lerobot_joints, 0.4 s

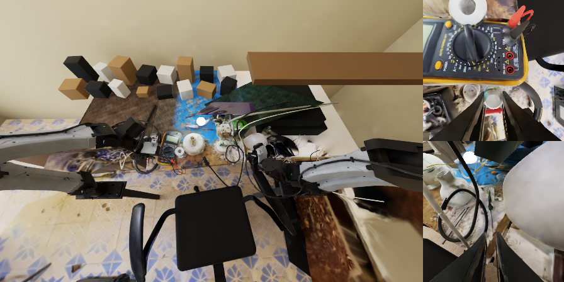R joints 74 84 10 33 32 29, 163 -241 30, 69 48 -55, 53 -84 -7, 16. L joints -46 84 44 -35 15 46, 164 257 48, -1 -36 -93, -100 7 -1, 27. Camera -68 -34 657, 45 -2 -89, -1 -100 1
{"right_j1.pos": 74.3, "right_j2.pos": 84.0, "right_j3.pos": 10.3, "right_j4.pos": 33.5, "right_j5.pos": 32.2, "right_j6.pos": 28.9, "right_grip.pos": 17, "left_j1.pos": -46.3, "left_j2.pos": 84.5, "left_j3.pos": 44.5, "left_j4.pos": -35.0, "left_j5.pos": 14.7, "left_j6.pos": 45.8, "left_grip.pos": 28}

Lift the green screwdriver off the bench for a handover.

{"right_j1.pos": 73.3, "right_j2.pos": 83.7, "right_j3.pos": 10.9, "right_j4.pos": 31.6, "right_j5.pos": 31.2, "right_j6.pos": 29.3, "right_grip.pos": 16, "left_j1.pos": -46.3, "left_j2.pos": 85.0, "left_j3.pos": 44.2, "left_j4.pos": -34.6, "left_j5.pos": 14.7, "left_j6.pos": 45.7, "left_grip.pos": 0}
